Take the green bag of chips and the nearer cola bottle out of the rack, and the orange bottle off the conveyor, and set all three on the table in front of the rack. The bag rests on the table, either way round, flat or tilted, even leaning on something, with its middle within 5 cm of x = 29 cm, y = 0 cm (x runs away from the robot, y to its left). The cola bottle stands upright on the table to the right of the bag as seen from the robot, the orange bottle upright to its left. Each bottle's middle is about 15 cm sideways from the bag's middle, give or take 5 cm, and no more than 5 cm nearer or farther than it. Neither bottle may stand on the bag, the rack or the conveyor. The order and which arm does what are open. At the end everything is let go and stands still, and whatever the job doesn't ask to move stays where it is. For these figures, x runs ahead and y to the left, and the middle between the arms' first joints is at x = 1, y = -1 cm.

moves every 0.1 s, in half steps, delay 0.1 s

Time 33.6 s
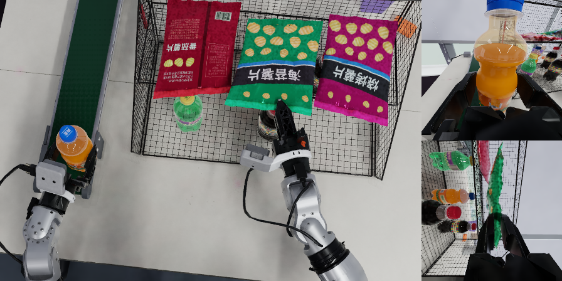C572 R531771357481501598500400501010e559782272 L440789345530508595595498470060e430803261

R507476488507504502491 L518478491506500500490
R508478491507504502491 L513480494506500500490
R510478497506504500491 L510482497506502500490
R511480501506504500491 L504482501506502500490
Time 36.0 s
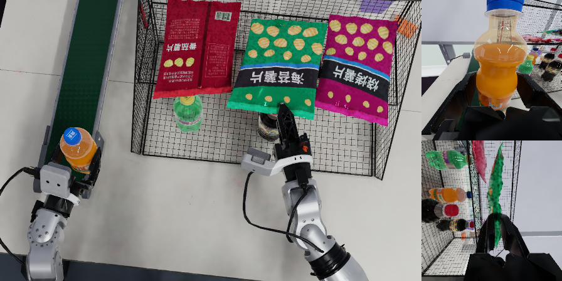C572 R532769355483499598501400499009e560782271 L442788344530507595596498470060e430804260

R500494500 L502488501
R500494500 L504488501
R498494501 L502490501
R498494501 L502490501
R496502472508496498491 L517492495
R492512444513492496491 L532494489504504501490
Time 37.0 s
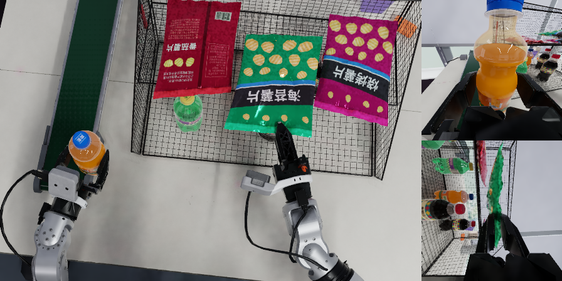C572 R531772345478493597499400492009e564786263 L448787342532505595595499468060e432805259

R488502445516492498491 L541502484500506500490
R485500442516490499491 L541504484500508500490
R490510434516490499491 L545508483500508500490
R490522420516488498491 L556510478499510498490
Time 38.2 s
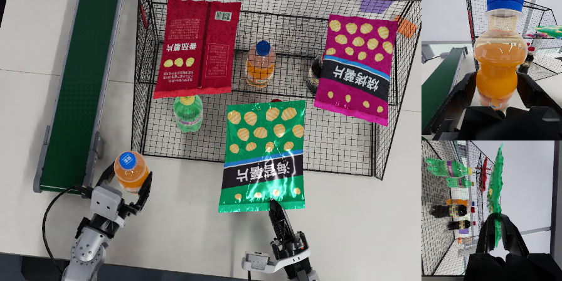C572 R527783314465476590499404474009e569791236 L467793334544506590590499456060e437808253

R477542455490490501492 L530522489504506499490
R476546459484490501492 L528526490504508499490
R475560457477490500492 L530536487502508499490
R474574451471490500492 L534546486501510498490
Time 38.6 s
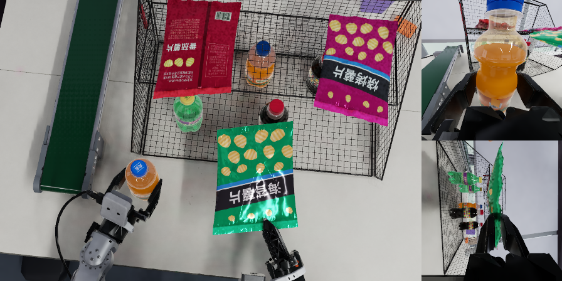C572 R524791307461482590499402480009e569790230 L472799332547506588588499453060e438809249

R473578458465490500492 L535550486502510499490
R478580467458492499492 L535550486504510499490
R485566475465494500492 L528536488504508499490
R488562480465496502492 L523526491504506499490
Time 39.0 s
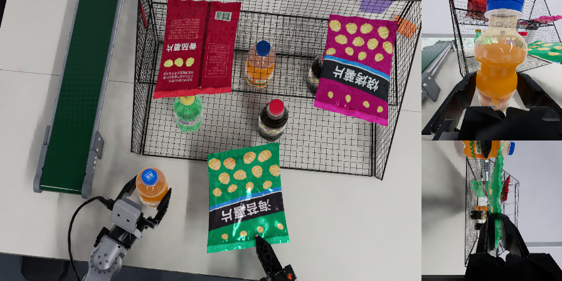C572 R521802302457499590497400497009e569789227 L476809330550507586586498450060e441810246

R491560484465498502492 L517516495504504499490
R491560484465500502492 L515518496
R492546486473500501492 L513510494
R492540486476500503492 L511506495503504497490
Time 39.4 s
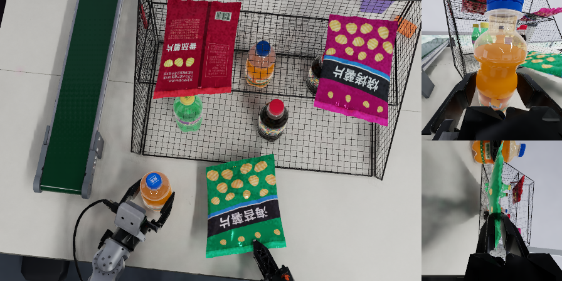C572 R521810301456513589496401512009e569789227 L476813330551507586586499449060e442810246

R492536488478500502492 L512502497503504497490
R492534486480500504492 L512504497
R492532486480500504492e493510490 L512504497
R492532486480500504492 L513506496
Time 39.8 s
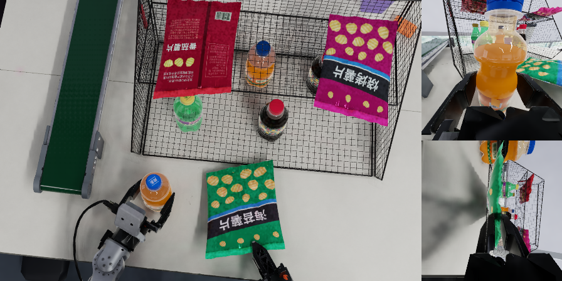C572 R521814300457521588495402521009e568790227 L476814330552506585586499448060e442810246

R490528486482498503492 L513510496
R492524488484498502492 L513510494
R492518488488498503492 L511510495
R492516488490500503492 L511510495
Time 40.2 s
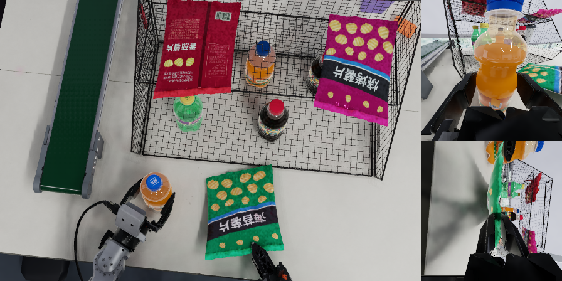C572 R521817300457526587495404526009e568791227 L477814330552503585585500448060e443810246

R492516486490500503492 L511510495
R492516486490500503492 L511510495
R492514486490498503492 L511510495
R492514486493498504492 L511510495
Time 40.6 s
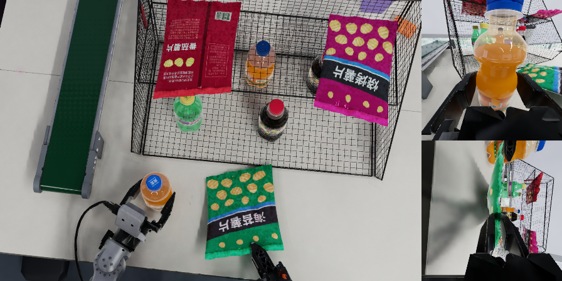C572 R520817300458526587495404527008e568791227 L477814330552503586586500448060e443811246

R492514486493498504492 L507510496
R492514486493498504492 L505508496
R492512486491498505492 L503508497
R492512486490500503492 L503508497
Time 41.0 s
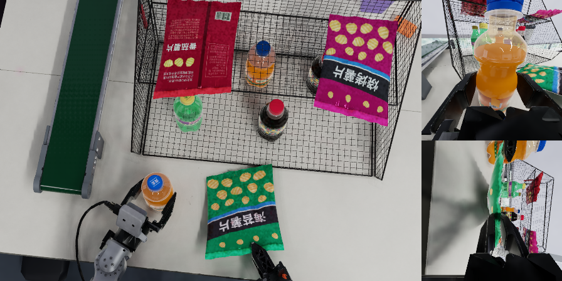C572 R521817300458526587495404527008e568791227 L477814330552503585585500448060e443811246

R492512486490500503492 L503508497
R492512486492498502492 L503508497
R492512486493498504492 L503508497
R492512486493498504492 L501508498
R492512486493498504492 L501508498
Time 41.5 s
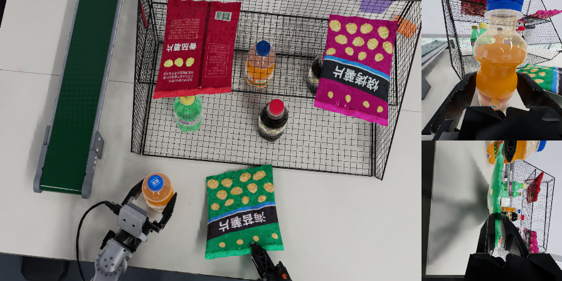C572 R520817300458527587495404527008e568791227 L478814329552503585585500448060e443811246

R492512486493498504492 L499508498
R492512486493498504492 L499506498
R492512486492498502492 L499506498
R494512485492500502492 L499508498
R492512486493500504492 L499506498
R492512486493498504492 L499506498
R492512486493498504492 L499506498
R492512486493498504492 L499506498
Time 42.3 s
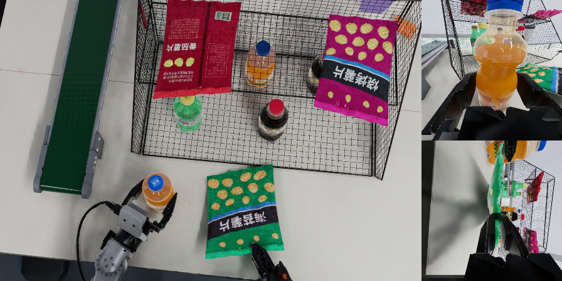C572 R521817300458527587495404527008e568791227 L478814329552503585585500448060e443811246

R492512486492498502492 L499506498
R492512486492498502492 L499506498
R492512486493498504526 L499506498498500501522
R492510486493498504526 L499506498498500501522
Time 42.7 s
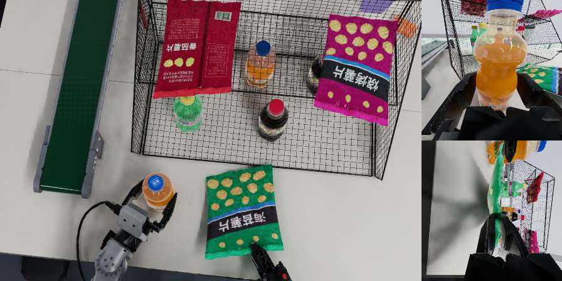C572 R520818300458527587495404527011e568791227 L478814329552503585585499448061e443811245

R492512486493498504520 L500504500498500501519
R492512486492498502500 L495488504506498498500
R492512486492500502500 L495488504506498498500
R494512485492500502500 L495486504506498498500
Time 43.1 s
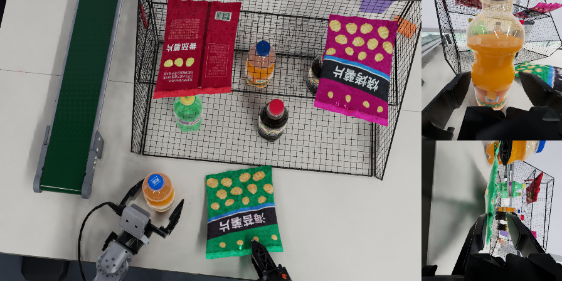C572 R520817300458527587495404527033e568791227 L479817328554507584584498446081e443811245

R492512486493498504500 L495484505506498498500
R503506468493498504506 L483480484506498498500
R519498451491498505506 L471474465506498500500
R537486462490508515514 L460464449510498497500
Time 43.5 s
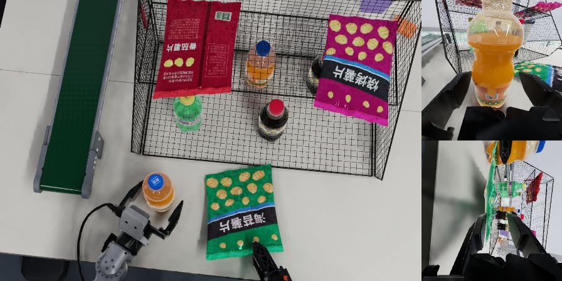C572 R522817298458527587494404527037e568789226 L478818326553509584585498447081e443810243

R542470486492514529512 L458458448512498497500
R545468510493522540516 L460456449512498497500
R547472518491524542511 L462458453510498497500
R543476525490526546515 L476464474512498497500
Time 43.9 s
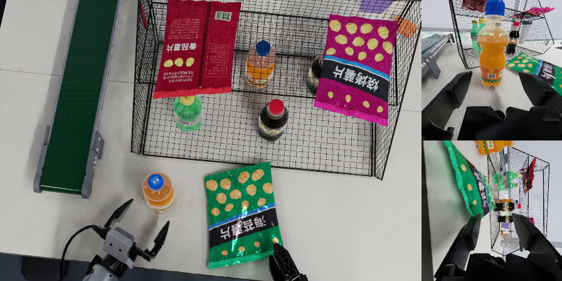C572 R530811298462522590509404528056e571780223 L471815316553509584585498447081e440804233

R545482527490526545510 L486470494512498497500
R538486531488524545511 L493478504510498497500
R531488535488522545507 L493482504506498498500
R521494538486518546508 L492484502506498498500
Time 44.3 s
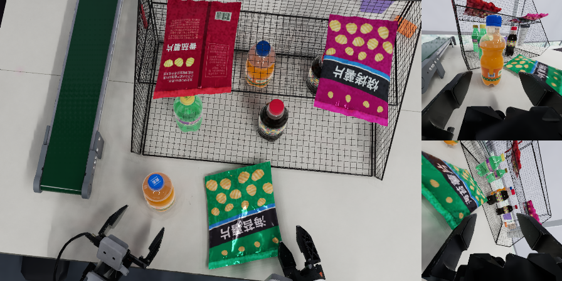C572 R538805304471515595537410525072e572780224 L469813314553506584585498447081e440802230

R515500537486518546505 L494484502506498498500
R507504540484516546500e484546517 L492486502506498500500
R505510540484516546500 L492486502506498500500
R501514541482514545500 L492486502506498500500
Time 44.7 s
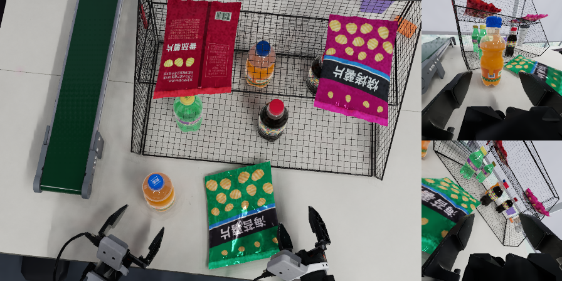C572 R540802313478511597562425523078e570787228 L470813314553506584585498447081e440802230

R498516542481512543500 L492486502506498500500
R491518542482512545500 L494488502506498500500
R487522543482512545500 L494490502
R487522543482510545500 L496494501
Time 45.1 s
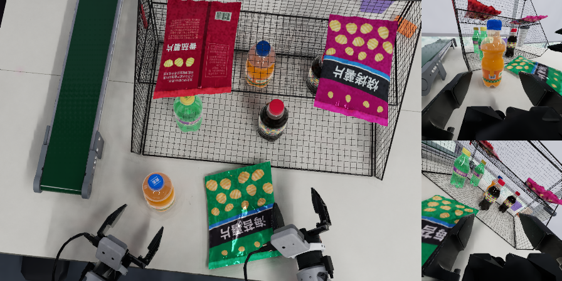C572 R539801322483511598581445521078e566795236 L469812314553505585585499447081e440802230

R487520543484510544500 L496496501
R487520543485510544500 L498496501
R487518541487510541500 L498496501
R491518527488506530500 L498496501
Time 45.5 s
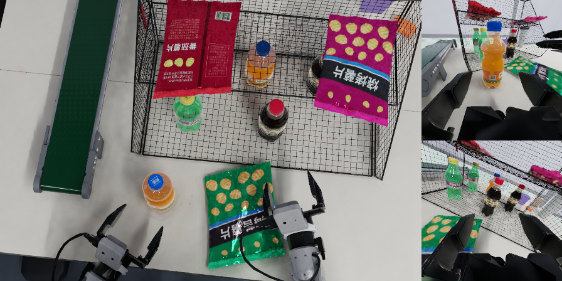C572 R537802331486512598594469517078e561801244 L469811314553504585585499447081e440802230

R490516522491506526500 L498496501
R489514520492504523500
R485512519492502523500
R490512515493502519500
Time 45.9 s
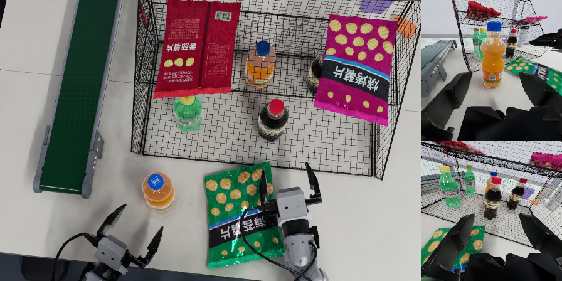C572 R536803336489514598598484513078e557803249 L469811314553504585585499447081e440802230

R488510510494500514500
R488508510496500514500
R486508510496500514500
R485508513496500516500
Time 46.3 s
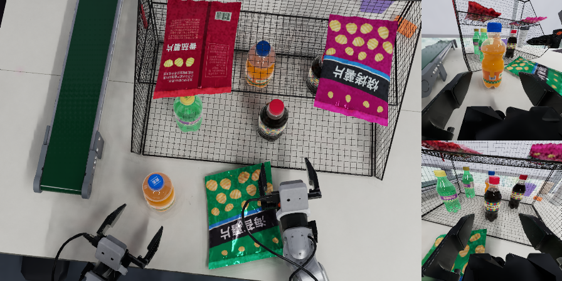C572 R536803339491515598599492510078e555804251 L469811314553504585585499447081e440802230

R484508511496500514500
R487506504496498509500
R487506499497496505500
R489506497
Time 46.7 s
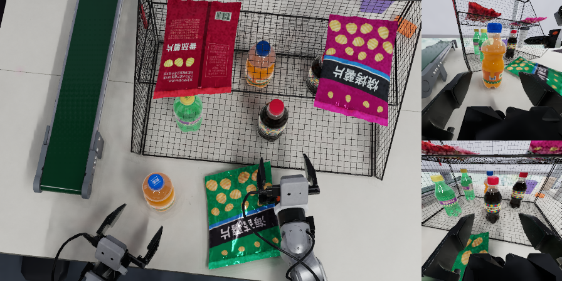C572 R536803341492515599600498508078e553804253 L469811314553504585585499447081e440802230

R487506498
R486506496
R486506496
R486506496
R486506496
R486506496
R486506496
R486506496
R486506496
R488506495
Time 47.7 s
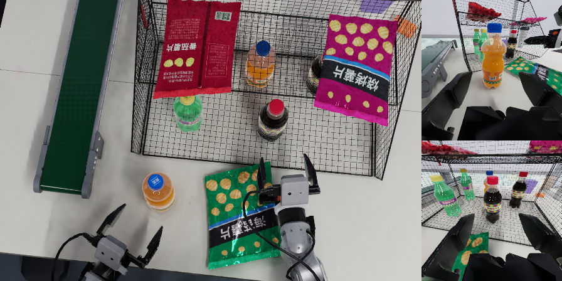C572 R536803341492515598600499508078e553804253 L469811314553504585585499447081e440802230

R491504496
R495502497
R498502499
R498502499
R498504499
R498502499
hold
R498502499
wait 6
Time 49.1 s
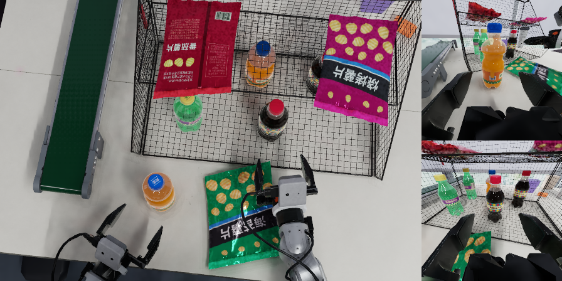C572 R534804340490516598600499510078e553804254 L469811314553504585585499447081e440802230

R498512521
R498520542498500501500
R498530565496500499500
R498532573
R501528554
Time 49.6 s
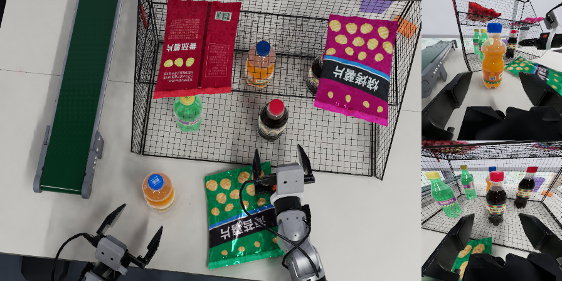C572 R533807348489517598599500511078e550803259 L469811314553504585585499447081e440802230

R499524548498502499500
R498518552
R492514560
R498514559
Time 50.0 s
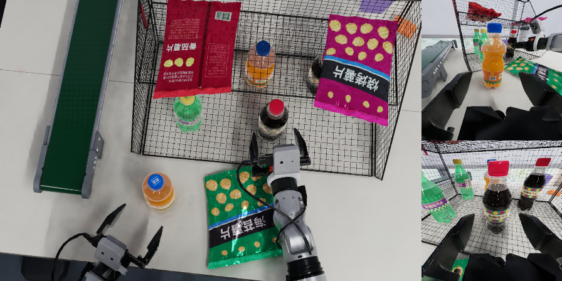C572 R532811357490519598599501510078e545800267 L469811314553504585585499447081e440802230

R498512552
R500512550
R500508529
R505512509
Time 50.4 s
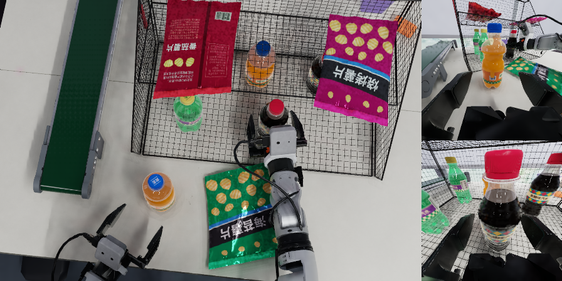C572 R532812367490519598599501510078e539793276 L469811314553504585585499447081e440802230

R502500501501500496460
R497494503501498496460
R495494504501498498460
R497492503501500498460
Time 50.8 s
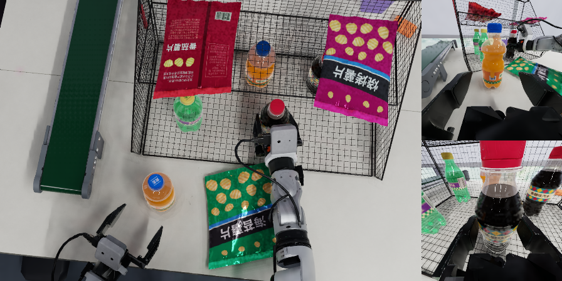C572 R532814367490520598600501510057e538792278 L469811314553504585585499447081e440802230

R497492503501500498460
R497492503501498498460
R498470499
R500446494
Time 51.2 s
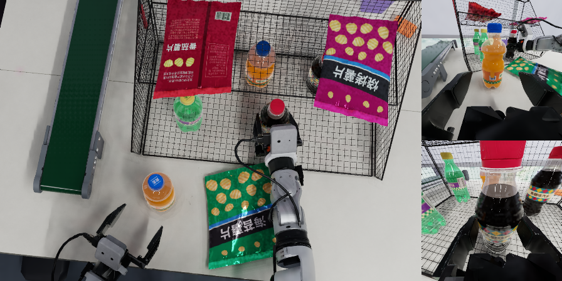C572 R532814367491520597600501509057e539792277 L469811314553504585585499447081e440802230

R516438475
R522434460508496500490
R521438463510496499490
R521444463511496501490
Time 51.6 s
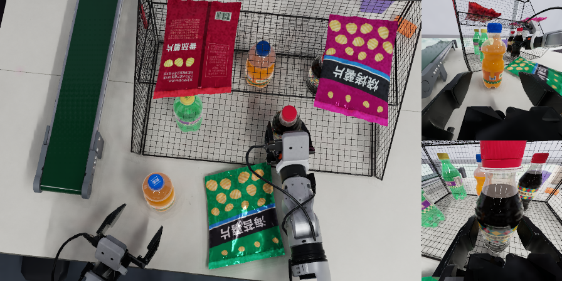C572 R539811360492524597600500508057e546796271 L469811314553504585585499447081e440802230

R524448466511496501490
R528452467511498501490
R522454475511498501490
R511458488511498503490
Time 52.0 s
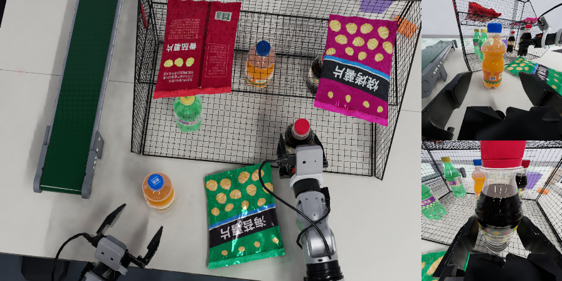C572 R544808353491524597600499509057e553798264 L469811314553504585585499447081e440802230

R512462492511500503490
R512466492509500502490
R516468489509500502490
R514466492509500502490
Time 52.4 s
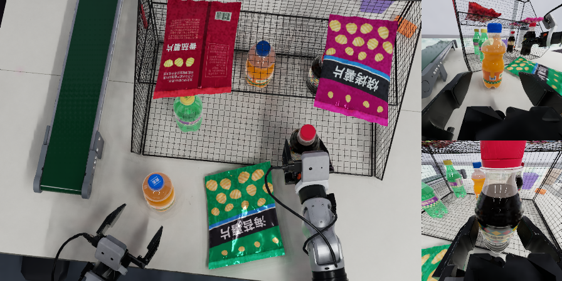C572 R546806350491524597600500509057e555799261 L469811314553504585585499447081e440802230

R511466495511500501490
R511468495511500501490
R513468494511500501490
R512468497509500502490
